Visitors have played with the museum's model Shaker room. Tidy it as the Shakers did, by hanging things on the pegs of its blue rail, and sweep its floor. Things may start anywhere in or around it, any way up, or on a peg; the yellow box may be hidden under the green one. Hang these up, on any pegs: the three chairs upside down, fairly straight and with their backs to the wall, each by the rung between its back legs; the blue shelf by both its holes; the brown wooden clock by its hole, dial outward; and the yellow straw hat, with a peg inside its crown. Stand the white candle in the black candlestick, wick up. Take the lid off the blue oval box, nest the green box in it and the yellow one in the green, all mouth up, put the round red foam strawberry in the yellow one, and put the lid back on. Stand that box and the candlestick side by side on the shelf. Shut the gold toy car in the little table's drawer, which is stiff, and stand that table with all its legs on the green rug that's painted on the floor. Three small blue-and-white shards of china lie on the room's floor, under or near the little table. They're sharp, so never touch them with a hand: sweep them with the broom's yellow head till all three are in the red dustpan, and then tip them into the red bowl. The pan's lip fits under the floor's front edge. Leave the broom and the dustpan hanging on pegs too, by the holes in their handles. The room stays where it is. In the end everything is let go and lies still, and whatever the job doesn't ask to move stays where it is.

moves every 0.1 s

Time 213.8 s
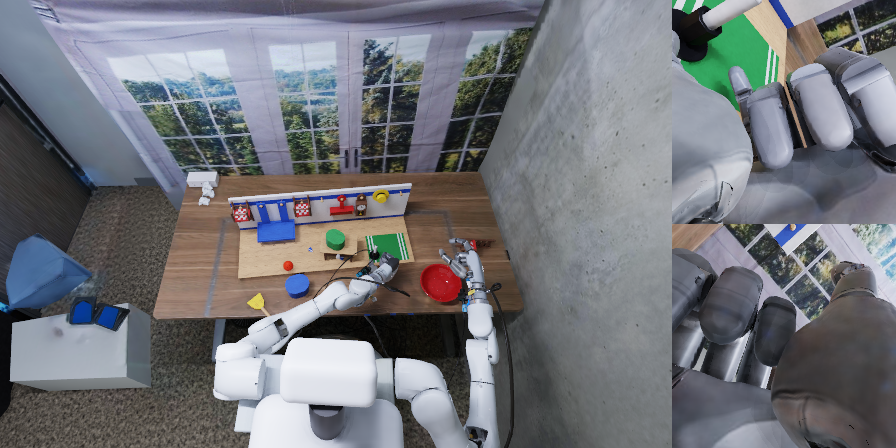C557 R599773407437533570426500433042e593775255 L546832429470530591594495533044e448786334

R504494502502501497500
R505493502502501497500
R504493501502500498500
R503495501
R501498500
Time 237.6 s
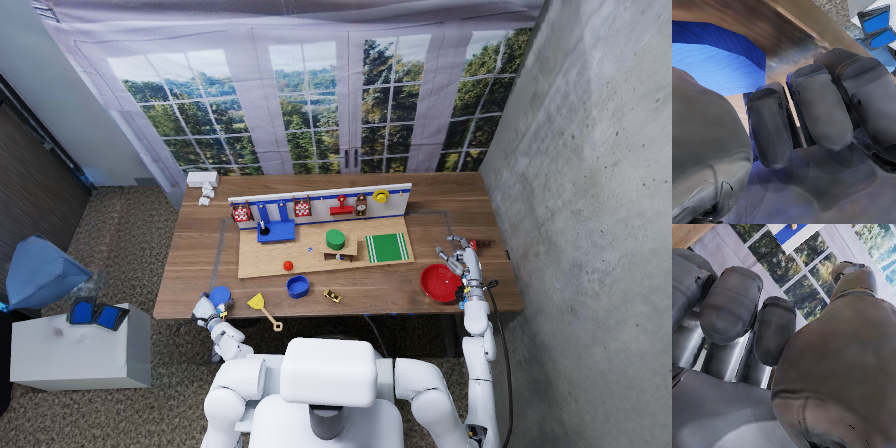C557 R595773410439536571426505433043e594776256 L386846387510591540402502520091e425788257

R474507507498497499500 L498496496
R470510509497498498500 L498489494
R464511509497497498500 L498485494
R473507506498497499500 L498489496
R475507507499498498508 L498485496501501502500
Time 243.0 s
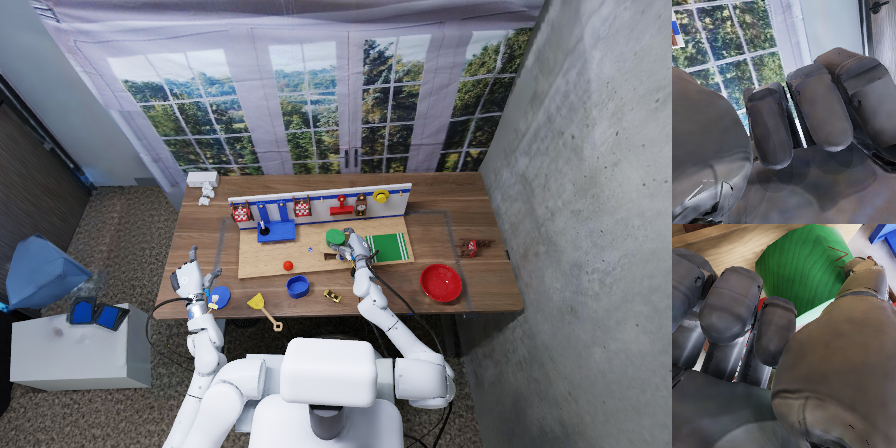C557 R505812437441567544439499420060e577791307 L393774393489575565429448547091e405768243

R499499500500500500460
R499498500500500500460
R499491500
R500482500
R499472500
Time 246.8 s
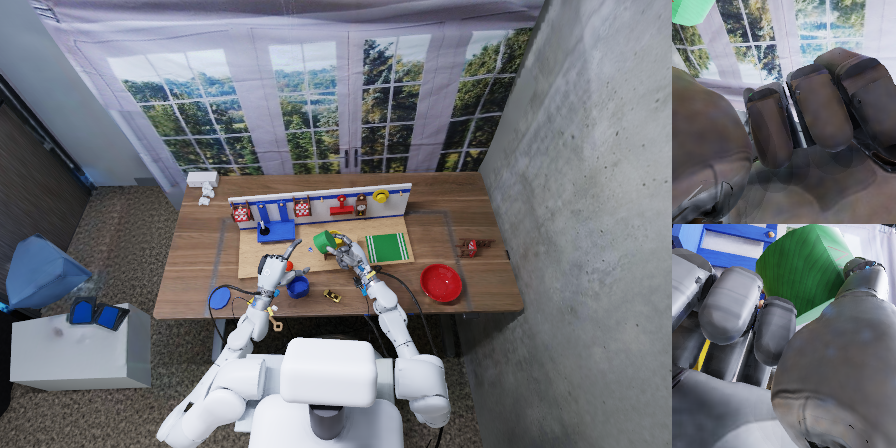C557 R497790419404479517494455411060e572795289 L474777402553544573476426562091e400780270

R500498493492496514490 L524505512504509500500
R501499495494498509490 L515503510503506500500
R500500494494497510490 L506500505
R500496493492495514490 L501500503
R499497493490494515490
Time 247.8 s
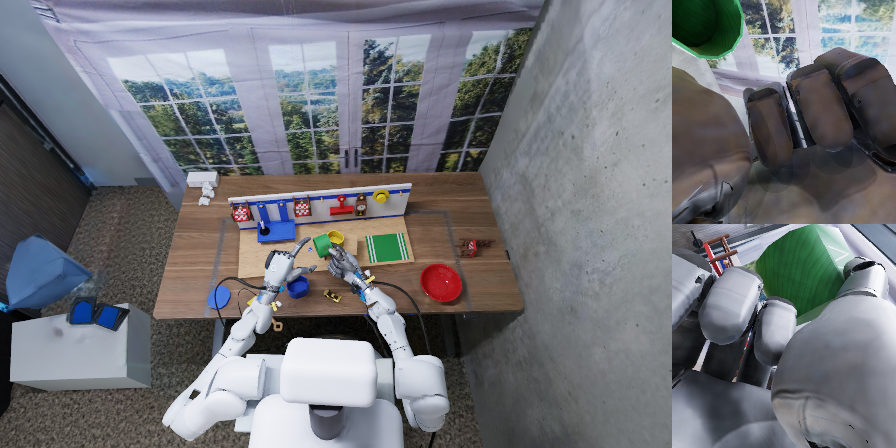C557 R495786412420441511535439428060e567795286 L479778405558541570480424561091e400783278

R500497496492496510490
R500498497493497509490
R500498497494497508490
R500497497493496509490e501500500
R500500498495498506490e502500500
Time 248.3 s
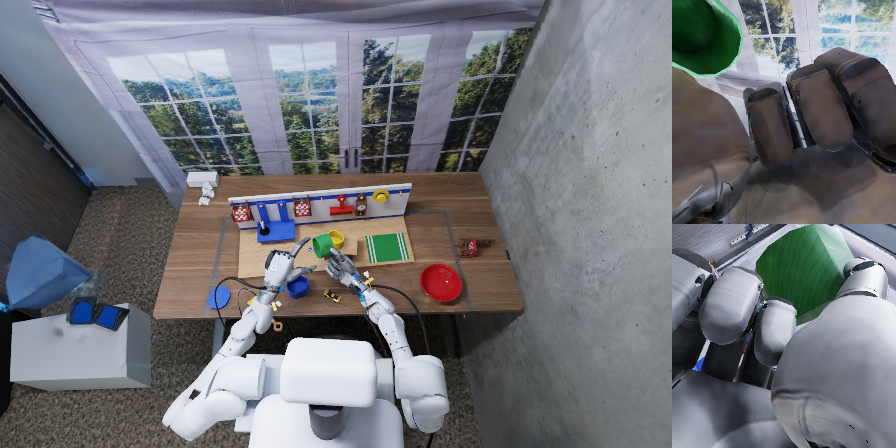C557 R494784411430430513549439438060e566796285 L479778405558541570480424561091e400783278

R500502499
hold
hold
hold
L504504506
L507507511
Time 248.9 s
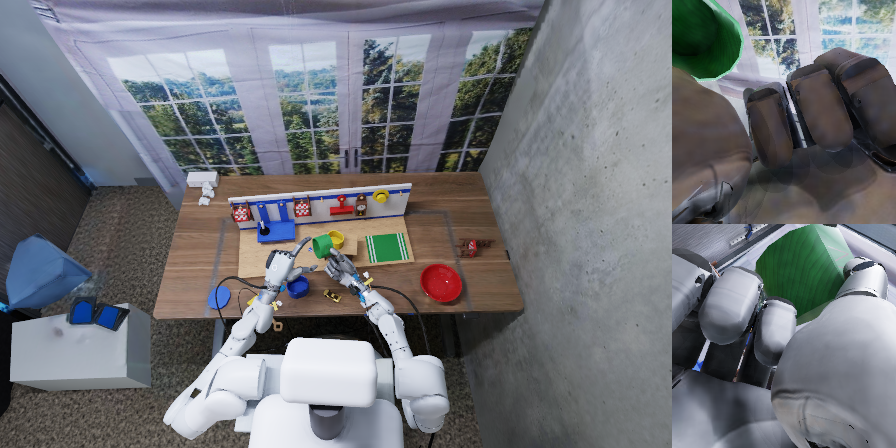C557 R494784411430430514550439439060e566795285 L480779406558542570480424562091e401783279

L507507513500501501500
L506504510
L505503508
L505503507
L504503506
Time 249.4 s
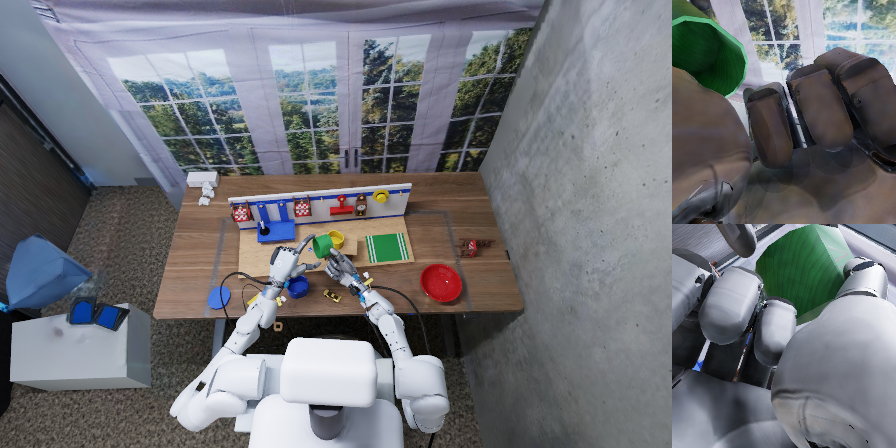C557 R494784411430430514550438439060e566795285 L483782410558542569482424562091e403785284

L504502506
L504502505
L503500502500500500488
L502498499500500500488
L501498498501500500460
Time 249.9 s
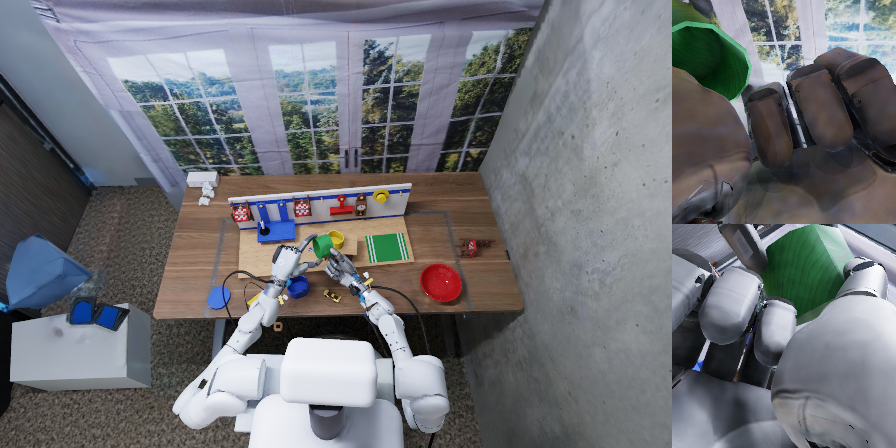C557 R494784411430430514550439439060e566795285 L484782411559542569482423562079e404786286

L500499499500499500460
L500500500500499500460
L500500500500500500460
L500500500500500500460
hold
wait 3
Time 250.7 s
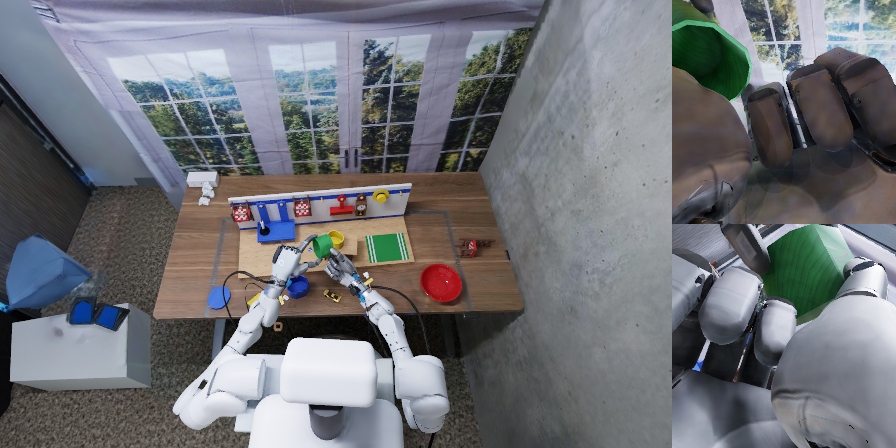C557 R494784411430430514550439439060e566795285 L484782411558542569482423562076e404786285

R500500500500500500515
R500500500500500500515
R500500500500500500512
hold
hold
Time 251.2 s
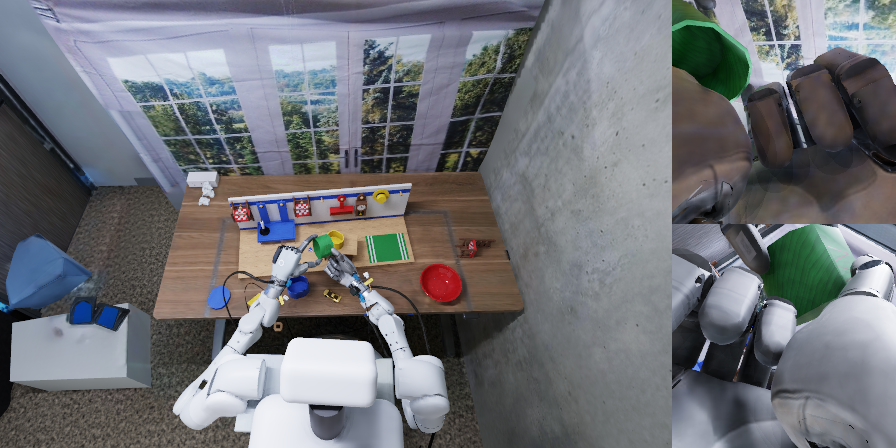C557 R494784411430430514550439439069e566795285 L484782411558542570482423562076e404786285

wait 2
R499501499500500500510
R497501497500500500510
R503506497500500500505
R507509497
R508509499
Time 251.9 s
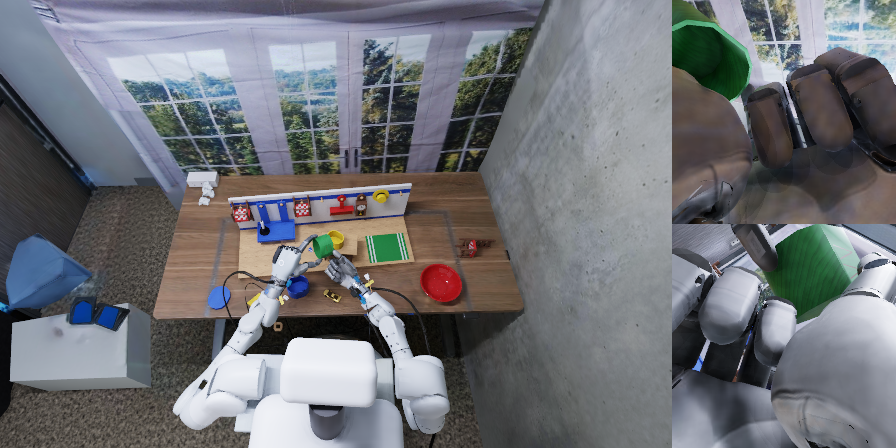C557 R495787409430430514550439439079e566795284 L484782411558542570482423562076e404786285

R508508499
R507507499
R507507500
R506506500
R506506499
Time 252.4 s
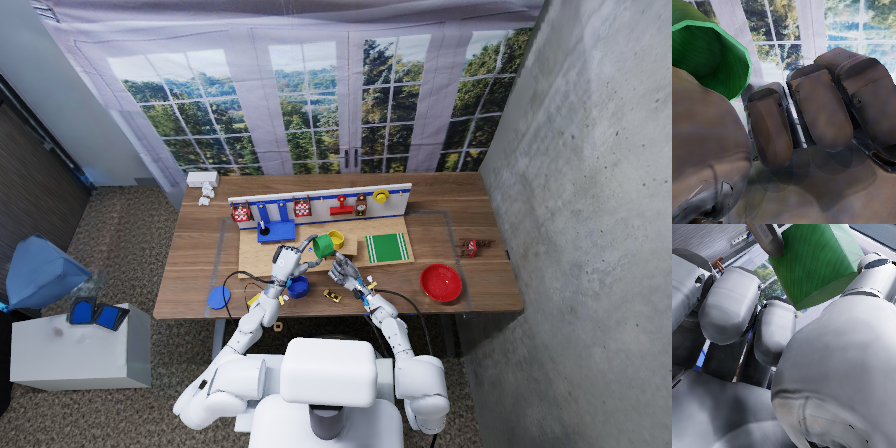C557 R498790409430430514550439439079e568795284 L484782411558542570482423562076e404786285

R506506499
R505505500
R503502500
hold
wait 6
R514499503502502496500 L497505499500502505490
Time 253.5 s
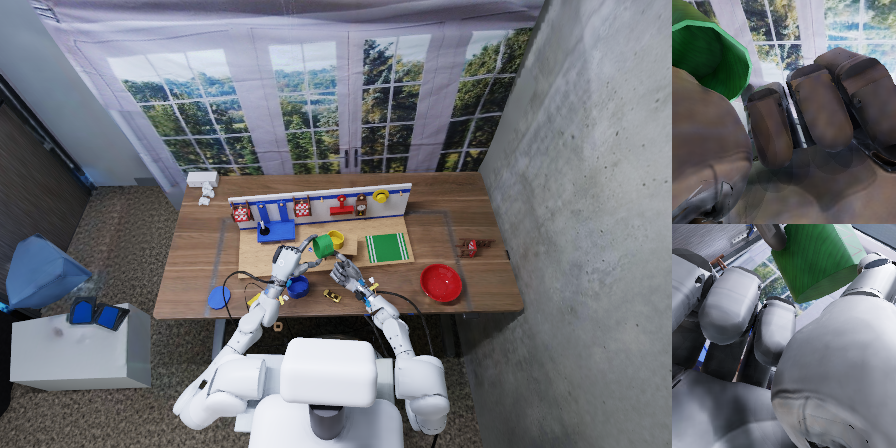C557 R500791409430430514549438438079e569795283 L484782411558543569483423562076e403786286

R527498506503504492500 L494509498500505510490
R536497509504506489500 L491512498500506513490
R536496508504506488500 L490513498499506514490
R532496507504505490500 L491511498500506512490
R532496507504505490500 L491510498500506512490
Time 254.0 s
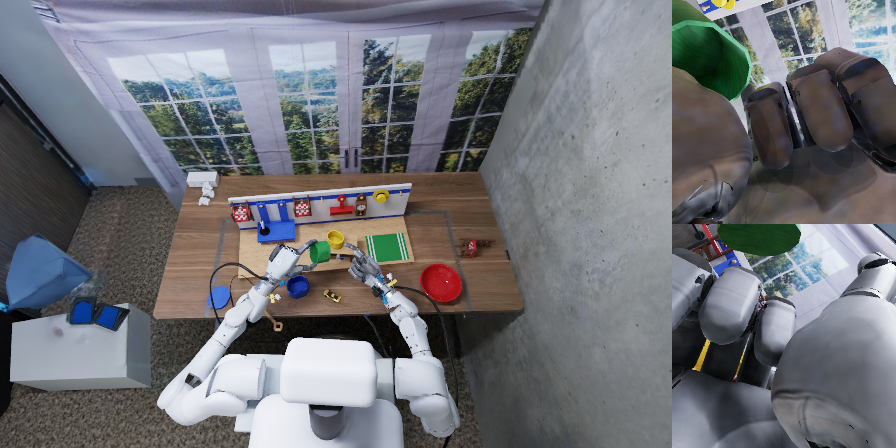C557 R516789412420443517532435431079e578792281 L481788409555554563505422563076e394779289

R535497508504505489500 L491511499499506513490
R535496507504506489500 L490510499500506513490
R535496507503506489500 L490510498500506512490
R535496507503505489500 L490511498499506513490
R534496507504505489500 L491510498500506513490
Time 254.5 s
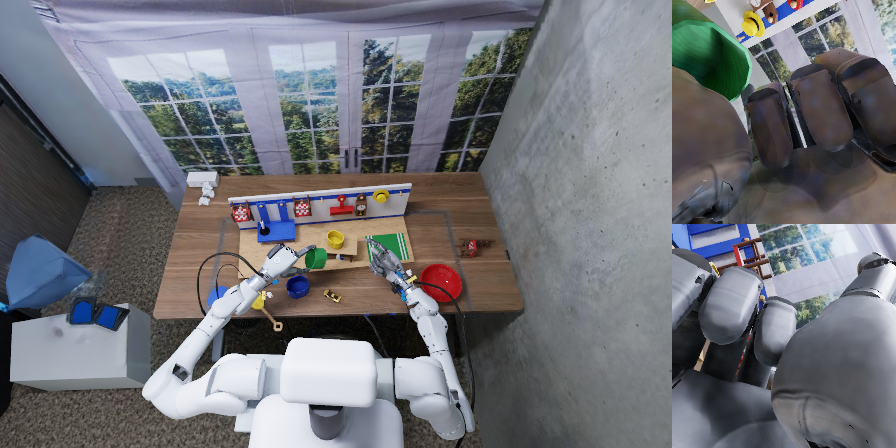C557 R534787415412458522512435425079e586788279 L477794408549566557528427562076e387770293

R534496507504506489500 L490509498500506513490
R535496507503506489500 L489511498499506513490
R534496507503505490500 L490510499500506513490
R534496507503505490500 L490509498500506513490
R535496507503506489500 L489509497500506513490
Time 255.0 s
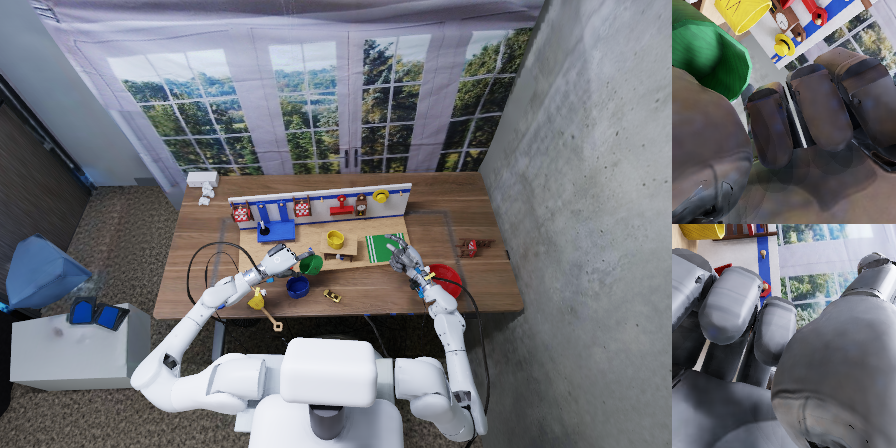C557 R551785418408474529493439421079e593784278 L473799406539576551550436558076e382762299

R534496507503506489500 L489509498500506512490
R534495506504506489500 L489509498499506512490
R536495507504506489500 L489510497499506513490
R535496507503506490500 L490509497500505513490
R535496507502506489500e514488499 L490509497500505513490
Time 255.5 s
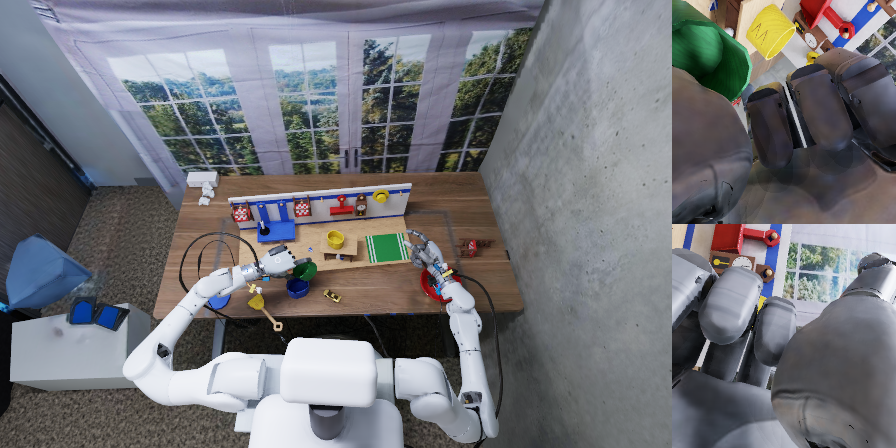C557 R568783421408490537473447420079e599780277 L468805404526584548568449553076e379755303

R536496506503506489500e514488499 L491510495499506513490
R535496506503505489500 L490509496500506512490e500497508
R533498506502505490500 L491507497500506512490e501500507
R531497506502505491500 L493505499500504510490
R527497505502505492500 L494503501501504509490
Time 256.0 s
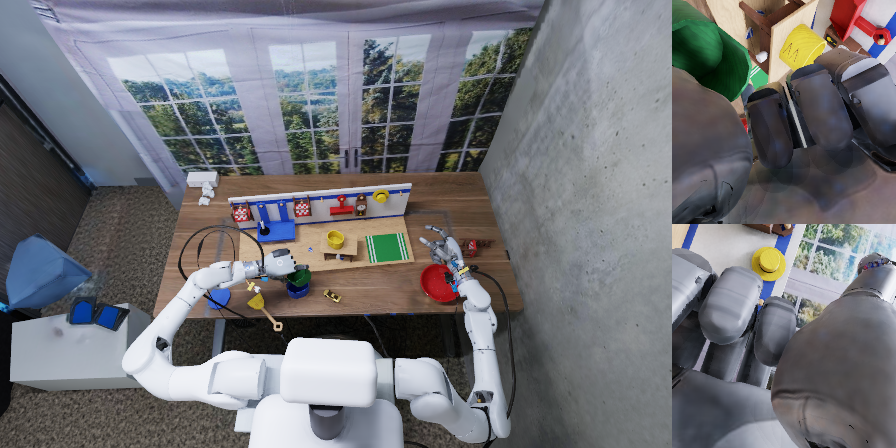C557 R584781423411505545458456421079e604775276 L463810402512588545582465546076e378753307

R522498504502504493500 L495505498500504508490
R512499502501502496500 L497502499500502504490e502505502
R510500502500502498500 L498502500500501503490e503507501
R511500502500502497500 L499502501500501503490
R512500502501502497500 L498502500500502504490
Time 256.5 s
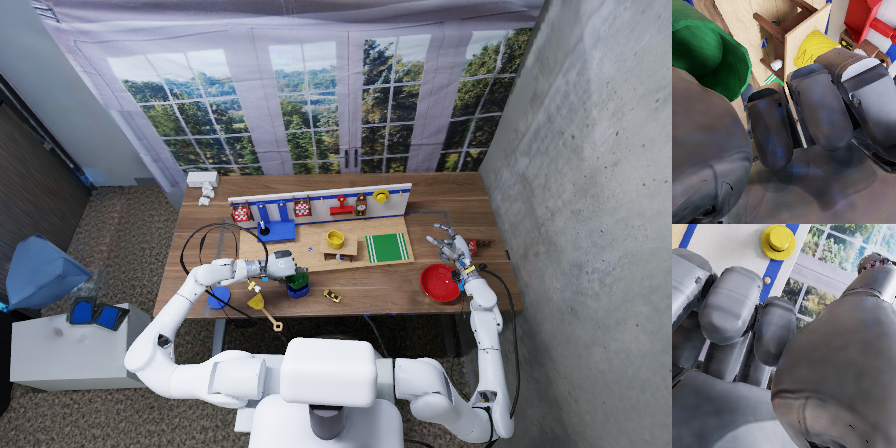C557 R590780424413510548452461422079e605774276 L462812401507589545586472543076e379754309

R510500501501502497500 L499501500501502503490
R509500501500502497500 L499502500501501503490
R508499501 L499503499500501503490e503505502
R508499502500501498500 L498502499500502503490e503506503
R507501502500501498500 L500500501
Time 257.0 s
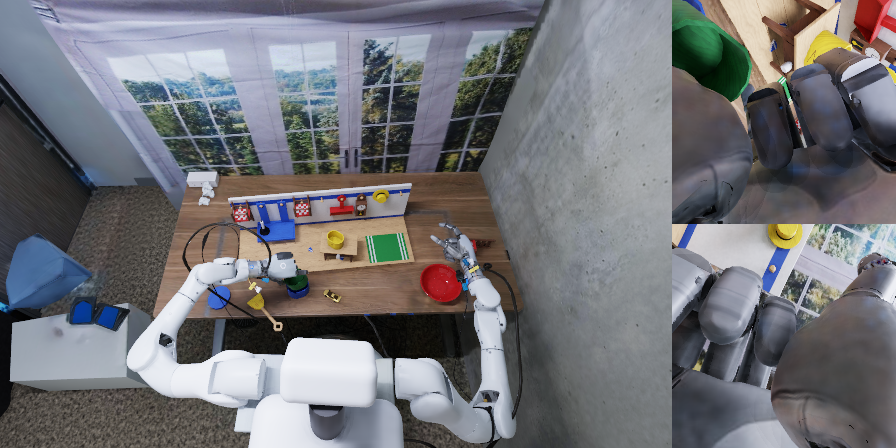C557 R594779425415514550448463423079e606773276 L461813401503589545588476540076e380755310

R504501501 L499499502
hold
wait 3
L499503500
L499506500
L500508500499500501490
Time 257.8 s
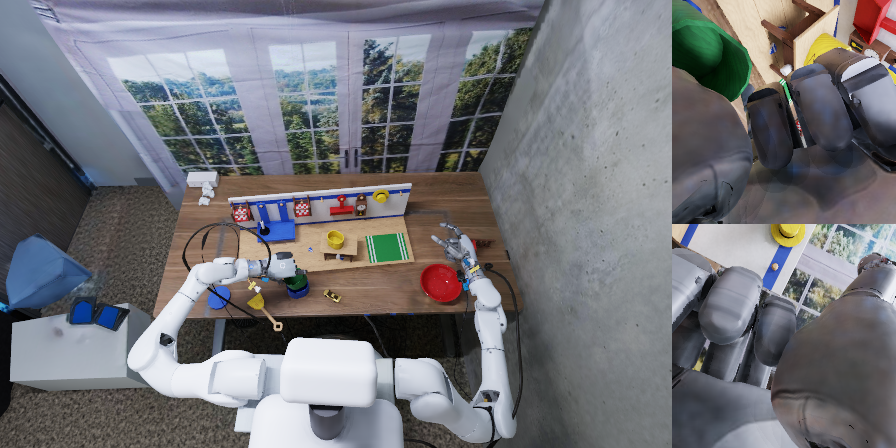C557 R595779425415514551448464423079e606773276 L461814401503589546589477540076e380755310

L501509499
L500504500
L501504501
L501506501
L501506500
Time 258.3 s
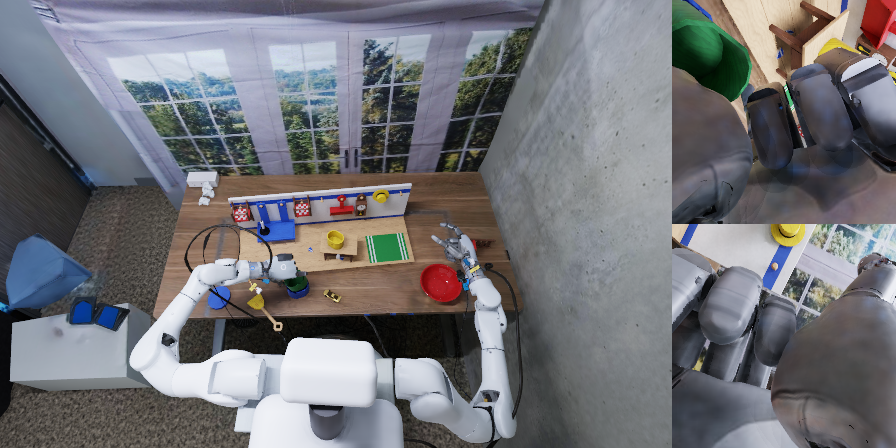C557 R595779425415514551448464423079e606773277 L461817401502589545589477540076e381756310

L499505499
L498505499500500501490
L497504498
L496502498499500502490
L498502499498500504490
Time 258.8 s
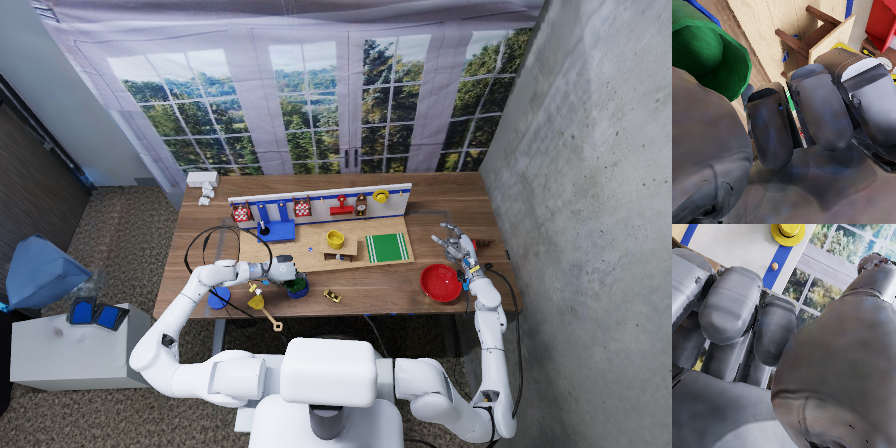C557 R595779425415514551448464423079e606773277 L459819401500590544589480541076e381757310

L501502501498500505490
L505501502498500506490
L506500503497500507490
L507500503497501507490
L507499504498501507490
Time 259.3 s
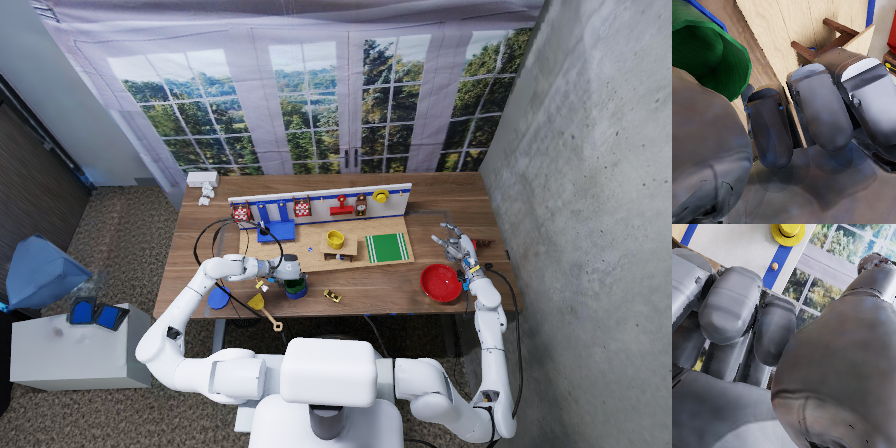C557 R595779425415514551448464423079e606773277 L460821401488591539591494542076e383758316

L506501503498501505490
L506503503499501503490
L503503502
L502504501
L501506501
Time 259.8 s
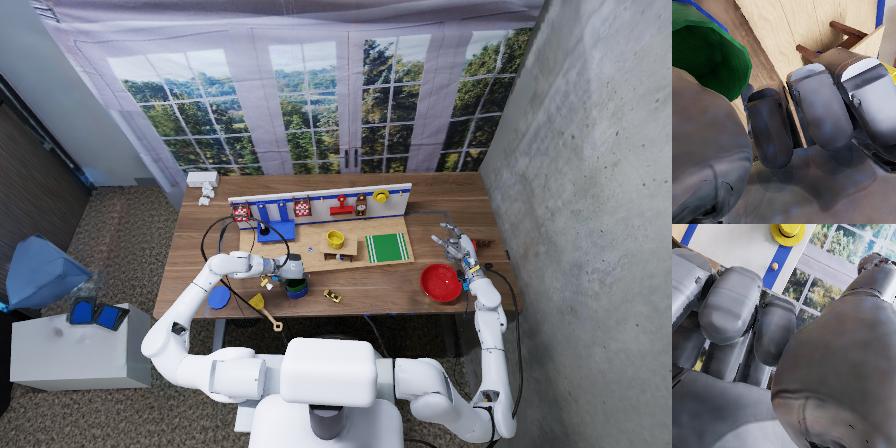C557 R595779425415514551448464423079e606773277 L462823402484591538591498541076e385759319

L502507500
L502506500
L501507499
L501508499
L501509499
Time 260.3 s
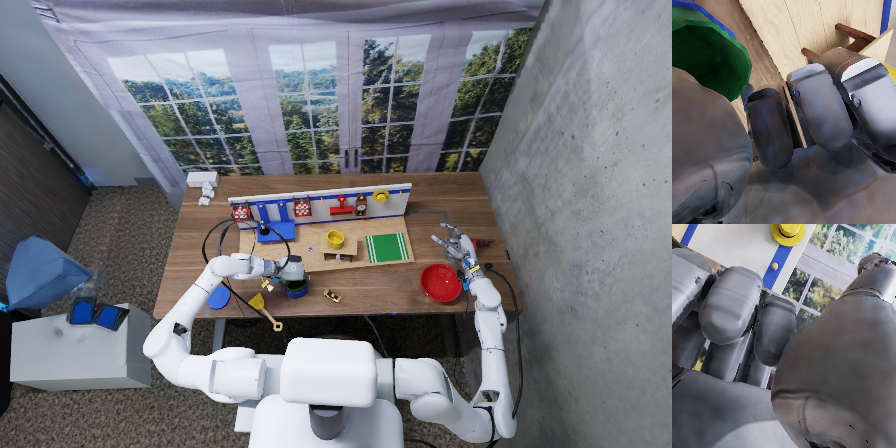C557 R595779425415514551448464423079e606773277 L462826402485591539591498541076e385760319

L502508499
L501507499
L501505500
L501502500
hold
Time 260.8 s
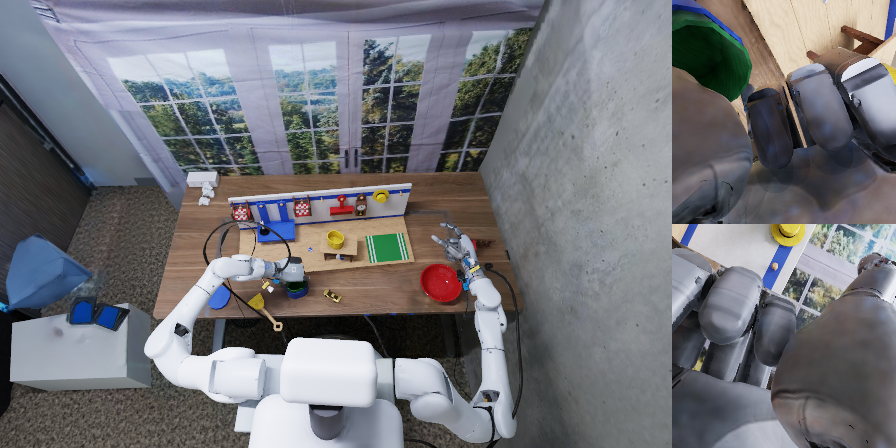C557 R595779425415514551448464423079e606773277 L462829402485591538591498541076e386761319

hold
L501500500500500500515
L501500500500500500515
L501500500500500500513
hold
